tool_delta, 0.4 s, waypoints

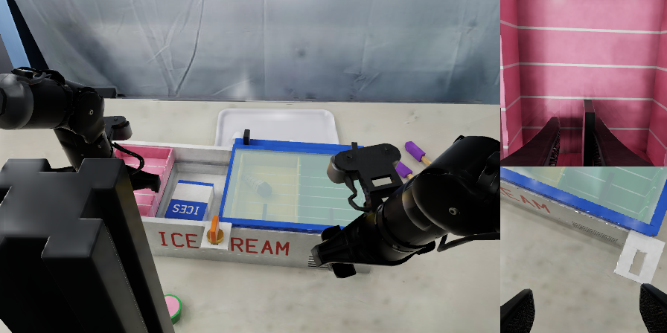R 136 441 340, -14 91 40, 95 0 32, 74. L -213 519 488, 2 99 15, 100 -1 -10, 22. Camera 592, 0 66 75, 100 0 0

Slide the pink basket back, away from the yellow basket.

R500500500500500500501 L504493495500503500499
